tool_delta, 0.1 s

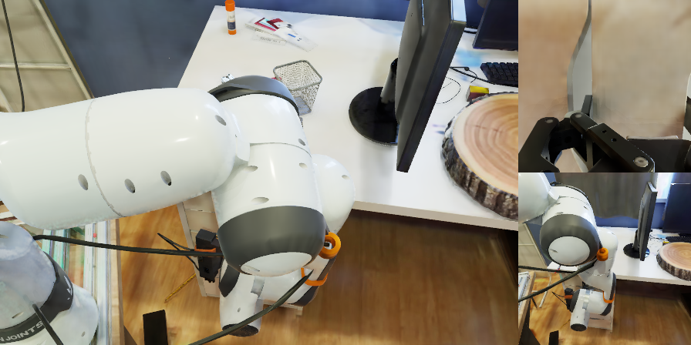R -34 859 618, 1 17 99, 1 -99 17, 81. Camera 745, 0 77 64, 100 0 0

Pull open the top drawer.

R507486447500500499490
